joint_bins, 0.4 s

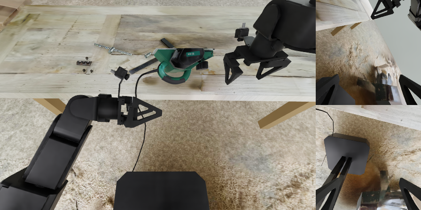R joints -82 49 94 -113 -90 -53 84, 494 -234 225, -10 -2 -99, 19 -98 0, 99. L joints 1 -22 -17 117 86 -4 -68, 395 37 208, 6 -97 -24, -54 -24 81, 99. Torso joints 40. Base. Camera 217 24 547, 50 0 -87, 0 -100 0

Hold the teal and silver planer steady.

128 128 128 128 128 128 128 253 128 128 128 128 128 128 128 253 128 143 132 128
